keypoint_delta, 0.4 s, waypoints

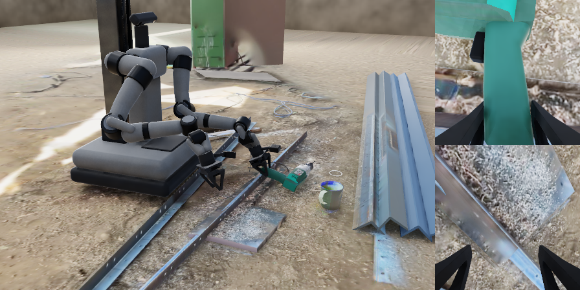R -4 703 1484, 32 94 -12, 38 -25 -89, 66. L 225 800 1835, 46 88 -15, -39 5 -92, 42. Camera 877, 0 34 94, 100 0 0

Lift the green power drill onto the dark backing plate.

R500500500498502504501499496 L466497446515495527483502450
